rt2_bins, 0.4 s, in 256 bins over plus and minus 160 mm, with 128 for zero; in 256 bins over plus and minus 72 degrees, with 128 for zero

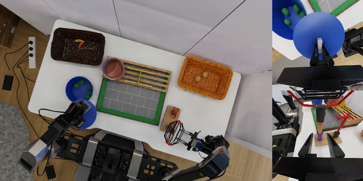R 267 -330 124, 18 95 -25, 98 -19 -1, 46. L 231 228 163, 16 -9 -98, -52 -86 -1, 12. Camera 395 -37 1415, 3 1 -100, 27 -96 0

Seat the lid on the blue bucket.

0 128 128 128 128 128 128 135 197 165 117 128 128 127 255
